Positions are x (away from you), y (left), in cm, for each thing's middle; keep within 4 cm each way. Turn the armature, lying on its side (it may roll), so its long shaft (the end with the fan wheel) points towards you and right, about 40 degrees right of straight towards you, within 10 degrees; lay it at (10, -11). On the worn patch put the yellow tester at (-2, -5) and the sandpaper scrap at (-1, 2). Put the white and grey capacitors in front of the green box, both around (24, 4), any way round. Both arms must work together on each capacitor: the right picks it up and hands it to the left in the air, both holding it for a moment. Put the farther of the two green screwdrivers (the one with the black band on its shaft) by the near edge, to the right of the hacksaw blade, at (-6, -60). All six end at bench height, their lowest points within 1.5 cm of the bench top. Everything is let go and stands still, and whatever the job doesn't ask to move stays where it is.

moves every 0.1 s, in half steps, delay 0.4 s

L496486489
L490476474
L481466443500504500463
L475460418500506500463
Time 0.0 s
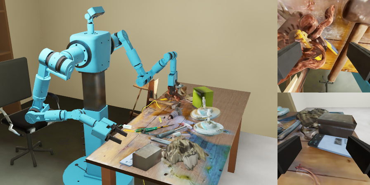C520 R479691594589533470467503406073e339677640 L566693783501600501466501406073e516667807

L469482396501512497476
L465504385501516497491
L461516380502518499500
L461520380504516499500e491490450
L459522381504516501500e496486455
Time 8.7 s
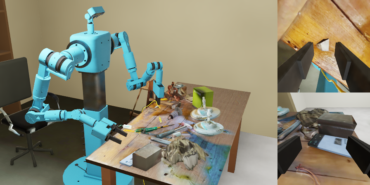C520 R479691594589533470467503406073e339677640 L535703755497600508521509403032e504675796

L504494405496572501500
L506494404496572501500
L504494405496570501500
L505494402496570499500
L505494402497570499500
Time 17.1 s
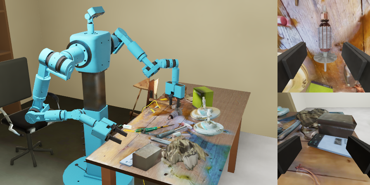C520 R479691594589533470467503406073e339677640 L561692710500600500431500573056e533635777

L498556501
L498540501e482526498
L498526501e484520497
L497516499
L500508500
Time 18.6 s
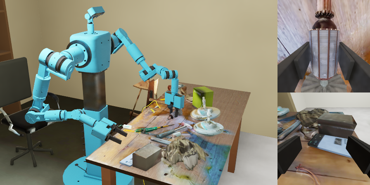C520 R479691594589533470467503406073e341678639 L561710710501600501430500571038e528643776

R515502505503500508476 L500490500500494500490
R529502511505500513476 L498480501500488500490
R553498530508498527488 L495472504500468500490
R569502550511498541500e661550393 L494468506500450500490
R554490574513498546500e698540413 L493474505497438499490
R530492589513496553500 L491480505497430499490
R499490603518496551500 L488482509500428500490
R473490601518498549500 L490482508500428500490e494508500
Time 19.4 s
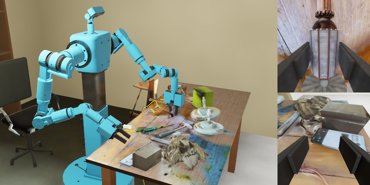C520 R486694599581552472465503406049e356684633 L560706711500600502417499556039e527644776

R470496605520498555500e658470536 L488486507498428501490e498508505
R475496601520498556500e647458525 L488488513500428500490
R492496596519496559500 L486494514500428500490
R508498605521496565500 L483500512498428501490
R513498606522498567500 L483502512498428501490e483522506
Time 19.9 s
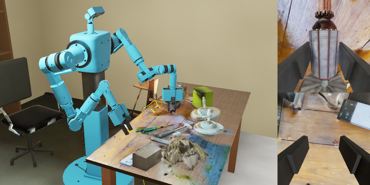C520 R484696624542589485466500406049e406687637 L557701713500600501401500489039e524648776

R511500607524498566500e600434496 L481502513500428500490e488518507
R509504588520496556500 L486504516500428500490
R507510568516498550500 L485510512498428501490
R506512545509500531500 L485514512500428500490
R502512518503498514500 L486518509501428502490e482518502
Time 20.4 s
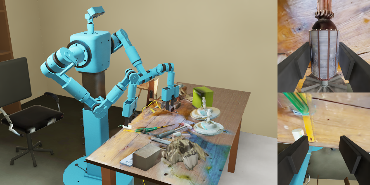C520 R482697650487599503469499405049e438673648 L554700717500600500429500430039e519654776

R500506506e509492473 L488520507498428501490e488516509
Re507496466 L491520512500428500490
R502500495 L490522508501444502490
L491526503500460500490
L494524502500478500490e509508524
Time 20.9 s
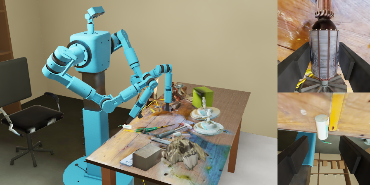C520 R482700667451586515471500404049e452663644 L550703721499600500501500400039e511660775

Re505496466 L496522501500494500490e526502535
Re506494457 L504512505
R500502494 L501506502
hold
Le512496510
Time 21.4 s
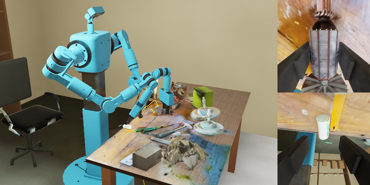C520 R483699667450586515471500404049e454662639 L548709723499600500540500408039e507664776

Le512496510
hold
hold
hold
L500500500500500500517
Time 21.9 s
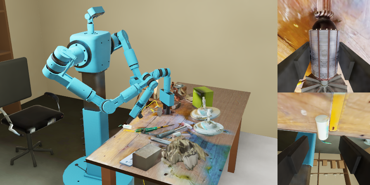C520 R483700666450586515471500404049e454661635 L548710722500600500540500408039e510664779

L500500500500500500517
L500500500500500500514
Le512496510
Le512496510
hold
hold
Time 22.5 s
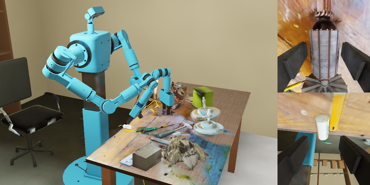C520 R483700666451586515471500404049e454661635 L549710723500600500540500408055e510664780

hold
R500506500
R500512500500498500500
R500524500500496500500
R501534502500494500500e502496470
R498536501e502496463
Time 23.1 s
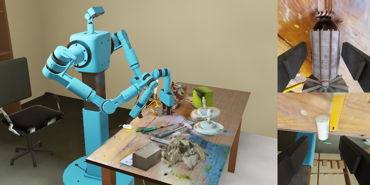C520 R483700666451586515471500404049e454661634 L548710723500600500540500408055e512664781

R499536492
R501526497
R500518500
R498512501e503496480
R499506498e506492476
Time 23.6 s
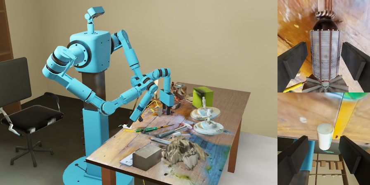C520 R483707667451586513474500403049e454661630 L548710723500600500540500408055e512664781

R502502493499498498493
R500500500500498500493
R500500500500500500487
R500500500500500500487
R500500500500500500487
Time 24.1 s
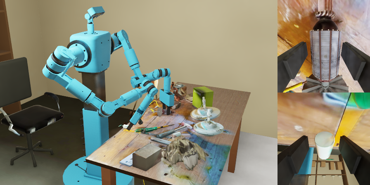C520 R483711667450586513475500403047e454661628 L548710723500600500540500408055e512664781

R500500500500500500487
R500500500500500500487
R500500500500500500487
R500500500500500500493
R500500500500500500493
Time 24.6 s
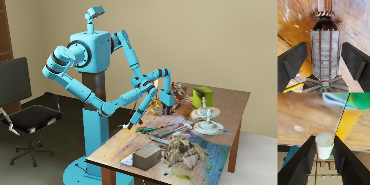C520 R483711667450586513475500403025e454660627 L548710723500600500540500408055e512664781

R500500500500500500493
hold
hold
hold
R503484501 L500484500
